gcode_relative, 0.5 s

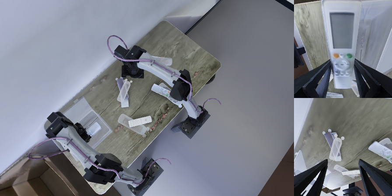R 447 -132 175, 12 8 -99, -71 -70 -14, 70. L 386 292 154, -14 11 -98, 99 -2 -14, 50. Camera 137 68 990, 18 -19 -96, -72 -69 0

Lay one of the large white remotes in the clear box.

T1 G91 G1 X11.4 Y45.9 Z-52.7 A-1.3 B3.9 C-10.1 S69.3
T2 G91 G1 X-0.6 Y0.0 Z-53.1 A-0.7 B3.8 C0.1 S37.8
